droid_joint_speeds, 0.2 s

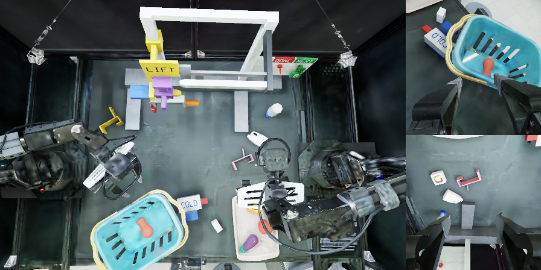R joints 18 -10 13 -19 90 106, -32 -169 252, 33 4 -94, -6 100 2, 59. L joints 23 -20 44 -58 66 78, -41 171 212, -66 -46 -59, -72 60 34, 42. Camera 1 -1 899, 14 -3 -99, 0 -100 3

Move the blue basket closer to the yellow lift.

[-0.01, -0.02, 0.00, 0.01, 0.03, 0.04, 0.01, -0.43, 0.08, -0.14, 0.50, 0.04, 0.38, 0.30]
